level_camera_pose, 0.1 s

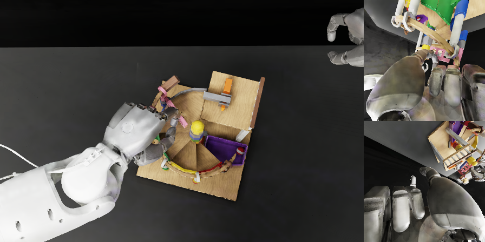R 308 779 317, -26 97 2, -8 0 -100, 24, tips -48 -78 195, -44 -109 195, -26 -77 96, -8 -80 90, 10 -86 79. L -12 813 156, 54 81 22, 6 -30 95, 0, tips -40 91 186, -40 96 186, -25 79 99, -6 81 93, 14 87 84. Camera 1030, 0 98 20, 100 0 0
R577695329474597502492500400024t500500500i500500500m500500500r500500500l500500500 L497703289554581522506470595000t500500500i500500500m500500500r500500500l500500500

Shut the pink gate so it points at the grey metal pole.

R577695329474597502492500400026 L498704289554581522506470595000
